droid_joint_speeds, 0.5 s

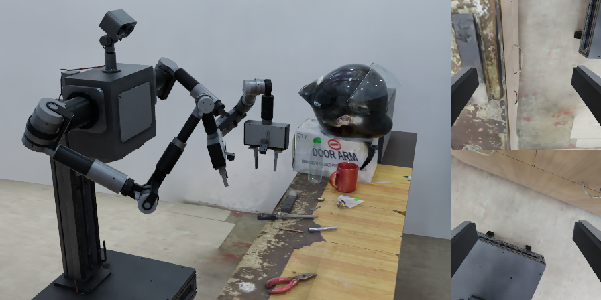R joints 146 -110 -109 -89 5 132 10, 520 -38 131, 24 10 -97, 37 -93 -1, 61. L joints -151 -105 137 -71 -39 120 29, 630 75 151, 0 0 -100, -100 -1 0, 61. Torso joints 492. Base. Camera 1123 -1622 857, -33 88 -34, 93 36 0

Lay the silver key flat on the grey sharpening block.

[0.00, 0.00, 0.00, 0.00, 0.00, 0.00, 0.00, 0.27, 0.00, 0.00, 0.00, 0.00, 0.00, 0.00, 0.00, 0.27, 0.000, 0.048, 0.000, 0.000]
